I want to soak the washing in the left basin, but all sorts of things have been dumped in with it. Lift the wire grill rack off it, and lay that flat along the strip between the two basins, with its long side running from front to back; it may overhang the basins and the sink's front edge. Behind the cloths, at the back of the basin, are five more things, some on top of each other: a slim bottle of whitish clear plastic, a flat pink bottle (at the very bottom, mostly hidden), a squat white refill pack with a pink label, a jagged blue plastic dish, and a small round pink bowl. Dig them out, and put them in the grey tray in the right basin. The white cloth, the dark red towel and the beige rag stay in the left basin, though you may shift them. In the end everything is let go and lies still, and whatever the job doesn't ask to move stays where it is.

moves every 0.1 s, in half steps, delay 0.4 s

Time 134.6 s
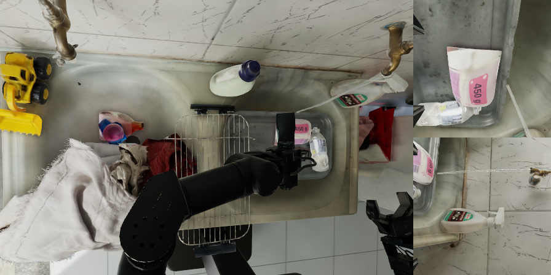C602 R664636203486525596599501514107e671594070 L602667230553585509585447501083e496599198

L447502511501498506500
L447502511499498506500
L437502511499500508500
L422502519501498510500
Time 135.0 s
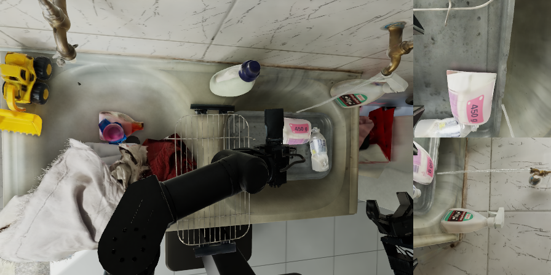C602 R664636203486525596599501514107e671594070 L591667232547588508588453500083e490595196

L446502515501498508500
L444502515499498508500
L435502514499500508500
L420502519501498510500
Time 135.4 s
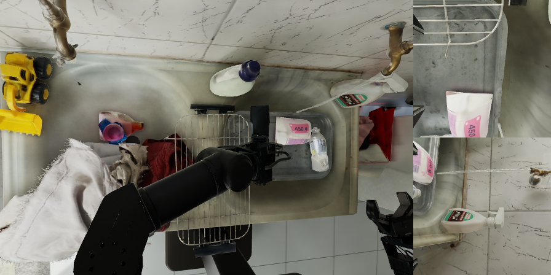C602 R664636203486525596599501514107e671594070 L579668233543590508590457500083e484592194

L447502513501498508500
L447502513499498508500e485478493
L435502514499498508500
L420502521501496510500
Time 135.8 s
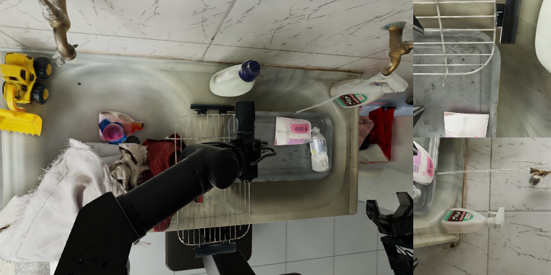C602 R664636203486525596599501514107e671594070 L565668236537593508593463500083e479589191

L447502513501498506500
L447500513501498506500
L435502514499500508500
L420502519499498510500
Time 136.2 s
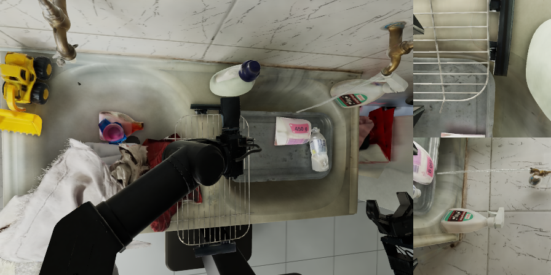C602 R664636203486525596599501514107e671594070 L555669238532594508595468501083e476586189

L447500513501498508500
L447500513501498508500
L435502512499500508500
L420502517501498510500
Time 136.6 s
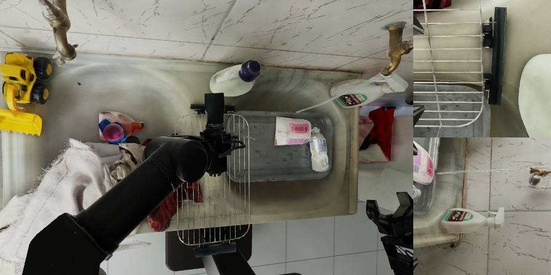C602 R664636203486525596599501514107e671594070 L543670240527596507596473501083e473584187

L447500513501496506500
L449500512499498506500
L435502512499500508500e496482500
L420502517501498510500
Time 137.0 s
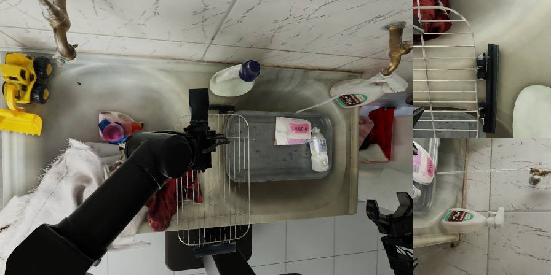C602 R664636203486525596599501514107e671594070 L532670242521597507598479500083e471582186

L445500513501498508500
L449504512499496506500
L437510513499498508500
L425512514501498510500
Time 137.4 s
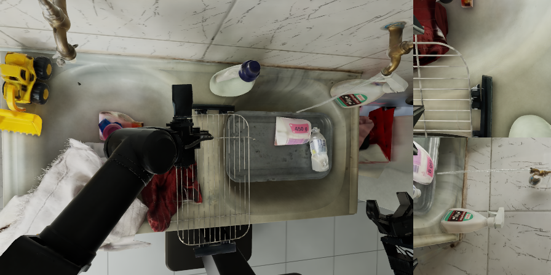C602 R664636203486525596599501514107e671594070 L520671244516598507599484500083e469580185

L427516512501498510500
L427522510499498510500
L431522510499498510500
L437530507499498508500
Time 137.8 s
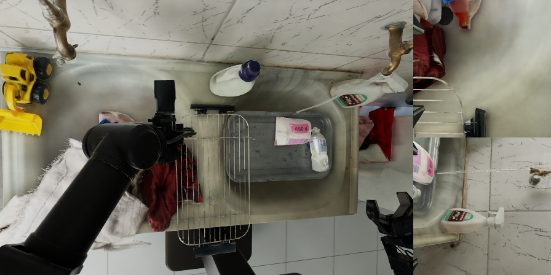C602 R664636203486525596599501514107e671594070 L506673246510599508600490501083e469579184

L439538505499498508500
L442538501497500510500
L446542501497500508500
L446548501499498508500
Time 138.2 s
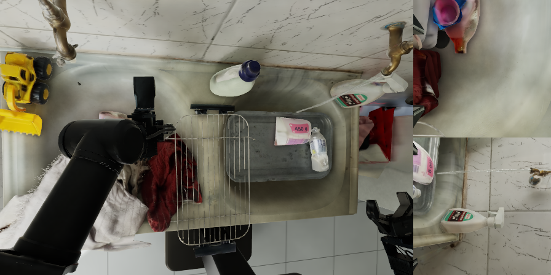C602 R664636203486525596599501514107e671594070 L494677249504600508600496501083e469579185

L448550500499498508500
L454554496499500508500
L454558498499500508500
L456558494497498506500
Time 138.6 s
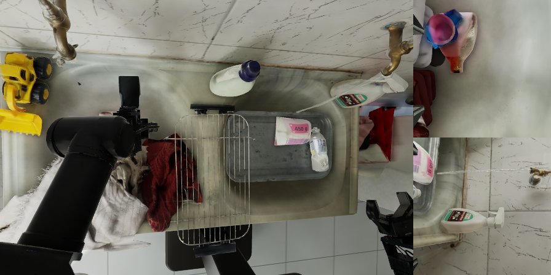C602 R664636203486525596599501514107e671594070 L482685250498600507600502501083e472582187

L470538495
L476532496500500504500
L478532498500500504500
L480534494
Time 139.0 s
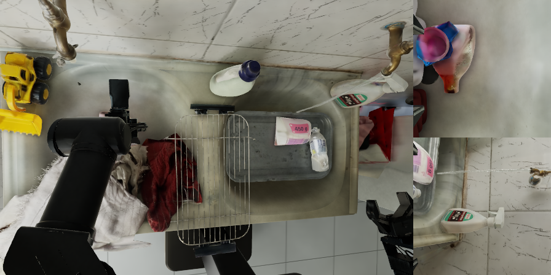C602 R664636203486525596599501514107e671594070 L473695250493599507600507501083e475587189

L482528496500500504500
L484522497
L490518497
L490514499
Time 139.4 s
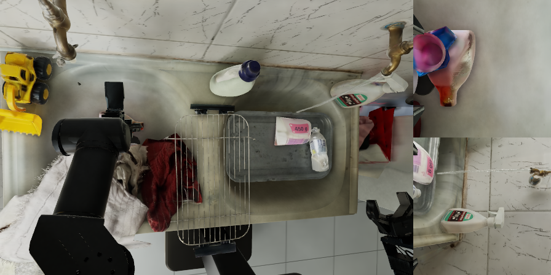C602 R664636203486525596599501514107e671594070 L469702250491599507600509502083e479591191

L490512499500500502500
L490510499
L494510497
L492510499500498502500
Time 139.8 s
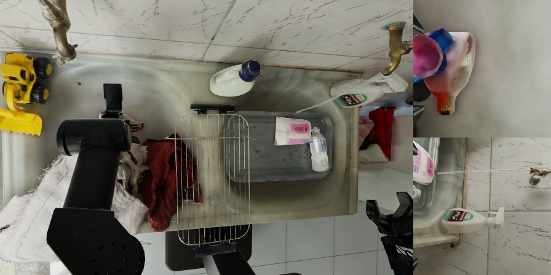C602 R664636203486525596599501514107e671594070 L466706249490599507599510502083e482594191

L494508499
L496504500
hold
hold
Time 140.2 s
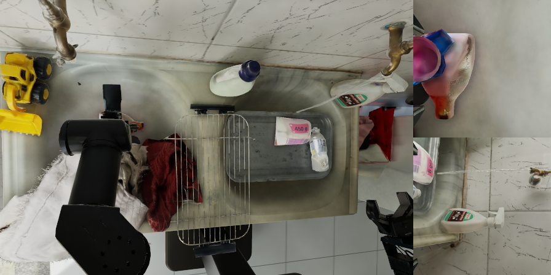C602 R664636203486525596599501514107e671594070 L465708249488599507599512502083e484596192

hold
hold
L493518493
L485534489
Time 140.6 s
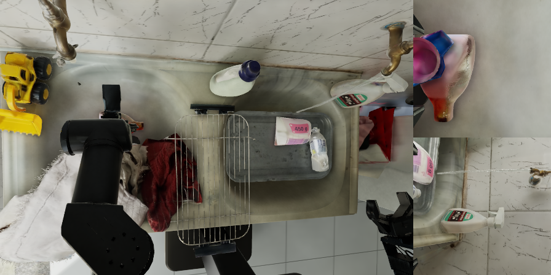C602 R664636203486525596599501514107e671594070 L465709249488599507599512502083e485598192

L483538483
L487530487
L489524489500498500500
L491520493
L491516493
L494514495
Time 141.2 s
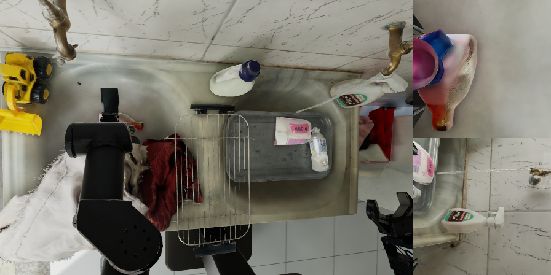C602 R664636203486525596599501514107e671594070 L462714248488599507599511502083e488602192

L495512494
L494510495e514516497
L494510495
L496508496
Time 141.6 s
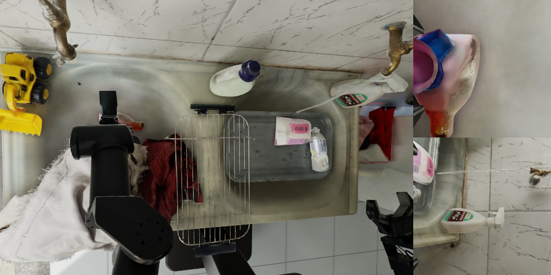C602 R664636203486525596599501514107e671594070 L461718246489599507599511503083e493607192

L496504496500498500460
L498498500500498500460
L500498502500500500460
L502498502500500498460
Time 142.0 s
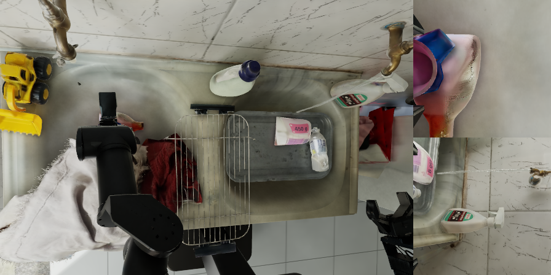C602 R664636203486525596599501514107e671594070 L460720246489599507599511503083e497610192

L502498502500500500460
L500498502500500500460
L509472509
L517458514
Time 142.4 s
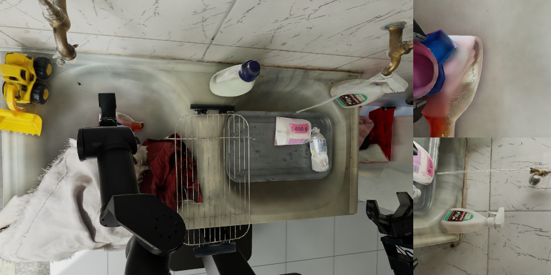C602 R664636203486525596599501514107e671594070 L460720245489599507599511503070e497611192

L534422529
L545404534
L545390542
L528434528
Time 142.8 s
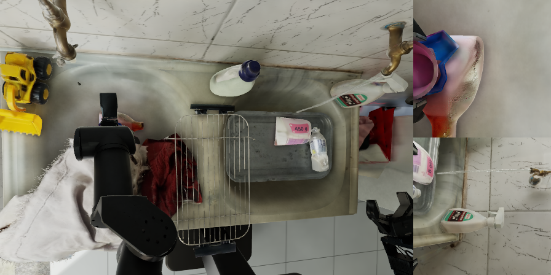C602 R664636203486525596599501514107e671594070 L460718245487599506599513503070e492606192

L511476515
hold
hold
L528460500500484496490
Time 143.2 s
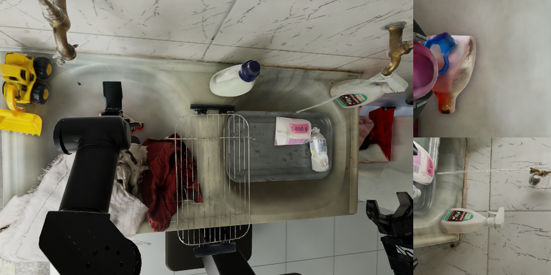C602 R664636203486525596599501514107e671594070 L468701251488599506599512503070e481592191

L556422501501468494490
L573404510503466490490
L575410511503466490490
L578422507503466492490
L582430503503468492490
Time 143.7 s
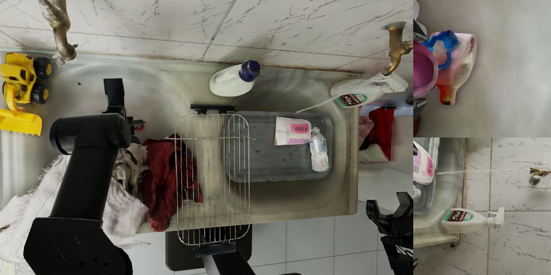C602 R664636203486525596599501514107e671594070 L472695251489599505599511512070e478589190

L578448501501474492490
L572460500501478494490
L562468499502482496490
L564474498503482494490
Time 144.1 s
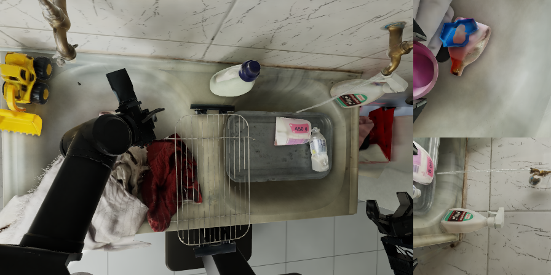C602 R664636203486525596599501514107e671594070 L487678252493600504593506538070e470584185

L568478498501482494490
L569482496500484496490
L575490494500484496490
L579494493500484496490
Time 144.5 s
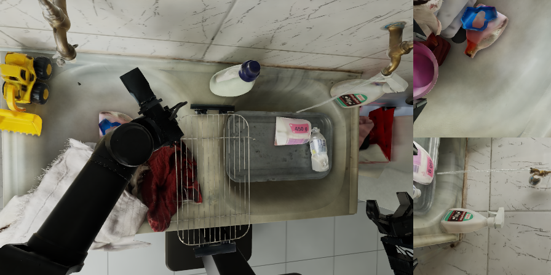C602 R664636203486525596599501514107e671594070 L501670252496600503585502553070e468583183

L579496493498484496490
L549498494498492496490
L549502494500492496490
L563504495500486498490
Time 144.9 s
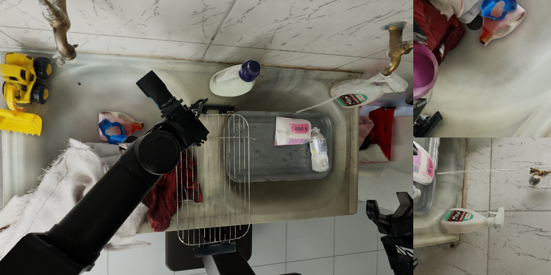C602 R664636203486525596599501514107e671594070 L516667251498600504575499566070e470583184

L583506491498486496490
L557504493500492496490e521528512
L553504493500492496490e521530508
L565506494498486496490
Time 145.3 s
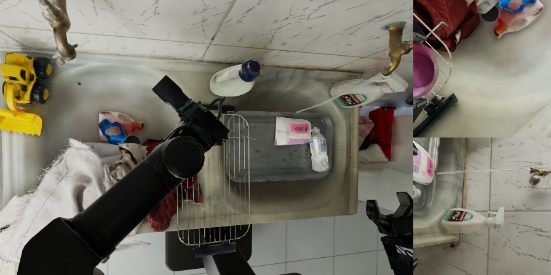C602 R664636203486525596599501514107e671594070 L525667251499600503570498572070e473585187

L583506491498486496490
L557504493500492498490
L555504491500492496490
L565504494500486496490e541532514
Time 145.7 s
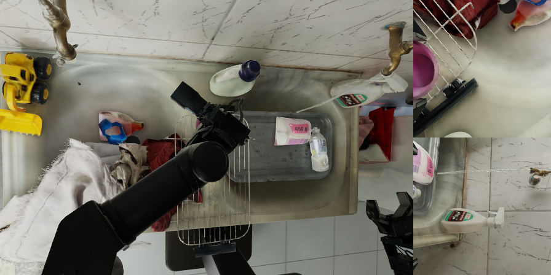C602 R664636203486525596599501514107e671594070 L537667250501600504563497578070e478590190

L581504491498486496490e553538519
L557506491498490496490
L553506495500490498490
L562504497500486498490
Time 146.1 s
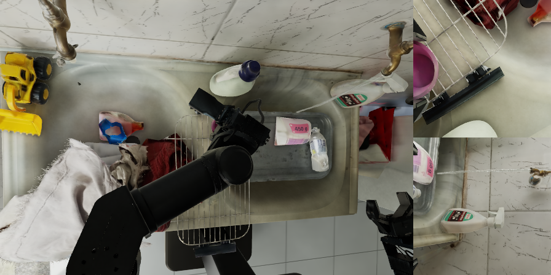C602 R664636203486525596599501514107e671594070 L549668249502600504555495583070e485593194

L581504493500486496490
L553504495500490496490
L553508495500490496490
L562512497500484498490
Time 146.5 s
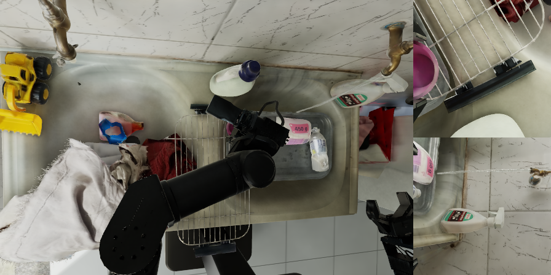C602 R664636203486525596599501514107e671594070 L562668248504600504547495588070e493598197

L579512491500486496490
L549508494500492498490
L537526493500492498490
L541546493500490498490
